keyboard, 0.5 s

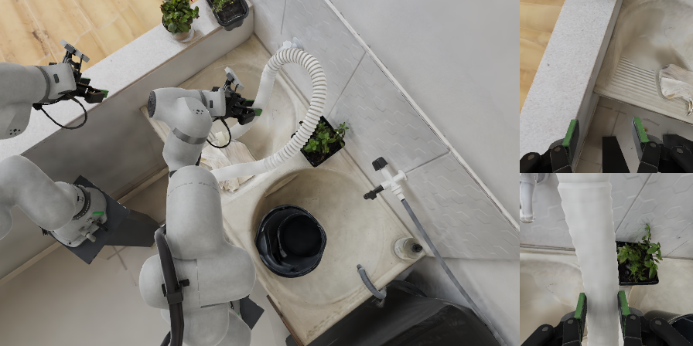R -17 1107 439, 75 62 22, 50 -32 -81, 39. L -477 1020 468, 29 88 37, 83 -4 -56, 65. Camera 1413, 0 98 20, 100 0 0

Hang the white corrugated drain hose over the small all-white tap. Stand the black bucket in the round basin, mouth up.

R> a13 f21 w49 i7 q3 l4 x39 L> a3 r1 w2 x1
